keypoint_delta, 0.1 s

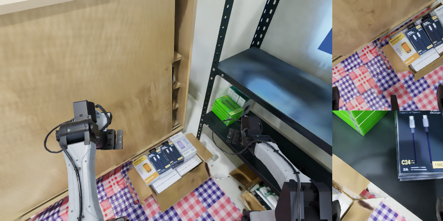R 359 742 470, 21 79 58, 95 -1 -33, 97. L -234 576 354, -1 90 44, 100 -1 4, 98. Camera 1264, -1 75 66, 100 2 0

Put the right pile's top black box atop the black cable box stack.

R492497495499498505507498498 L500500500
